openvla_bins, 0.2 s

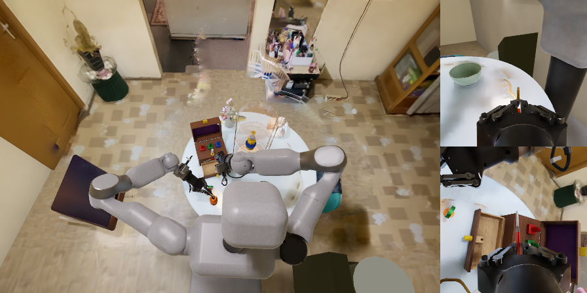R -26 63 1268, -40 -4 91, -35 -92 -19, 8. L -38 268 1236, 75 64 18, -53 74 -41, 4. Camera 1331, 0 -48 -88

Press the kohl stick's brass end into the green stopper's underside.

128 143 170 110 137 142 7 128 128 128 128 128 128 0
